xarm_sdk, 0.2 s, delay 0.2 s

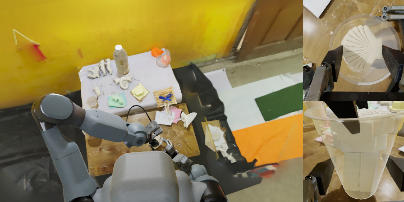R 308 -50 52, 69 68 -26, 70 -71 -1, 69. L 309 -52 113, 17 -29 -94, -86 -50 0, 54. Camera -6 -13 1285, 42 -3 -91, -7 -100 0
right.set_servo_cartesian([308.3, -50.1, 52.4, -178.6, -74.9, 43.2])
right.set_gripper_position(582)
left.set_servo_cartesian([309.2, -51.7, 113.0, -179.8, -19.9, -59.9])
left.set_gripper_position(456)

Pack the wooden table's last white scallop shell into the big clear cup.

right.set_servo_cartesian([308.2, -50.0, 52.4, -178.5, -74.9, 43.1])
right.set_gripper_position(293)
left.set_servo_cartesian([308.7, -51.7, 112.5, -180.0, -19.9, -59.8])
left.set_gripper_position(161)
